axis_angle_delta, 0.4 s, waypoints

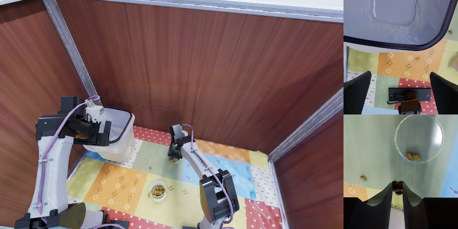R 344 -52 95, 37 18 -91, -14 -96 -24, 14. L 273 270 312, 49 -1 -87, -2 -100 0, 87. Camera -45 -56 871, 67 2 -74, 7 -100 3

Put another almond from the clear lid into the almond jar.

right position: -12.9 4.4 6.9; rotation: -0.99 -0.02 0.12 11.9; gripper: 0.0
left position: 0.0 0.0 0.0; rotation: -0.09 -1.00 0.01 0.1
